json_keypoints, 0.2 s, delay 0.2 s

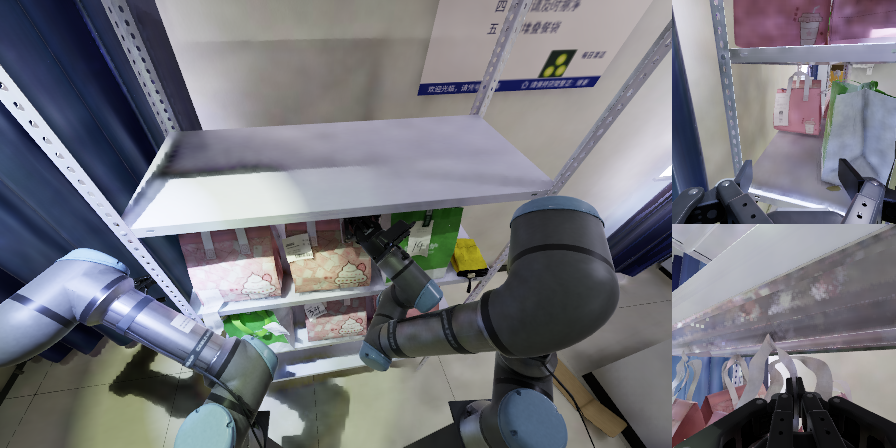R 453 34 664, 71 62 33, 66 -75 -1, 7. L 478 687 249, 35 -92 -17, -93 -36 1, 88. Camera -69 79 1140, 69 -3 -72, -4 -100 1
{"right": {"points": [367.4, -40.5, 624.5, 444.3, 43.8, 664.1, 461.9, 23.6, 663.9]}, "left": {"points": [435.4, 797.1, 270.0, 427.8, 667.4, 249.3, 528.1, 706.3, 248.7]}}

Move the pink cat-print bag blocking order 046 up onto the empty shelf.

{"right": {"points": [322.3, -44.5, 628.1, 400.3, 38.7, 666.8, 413.9, 23.5, 666.8]}, "left": {"points": [435.4, 797.1, 270.0, 427.8, 667.4, 249.4, 528.1, 706.3, 248.7]}}
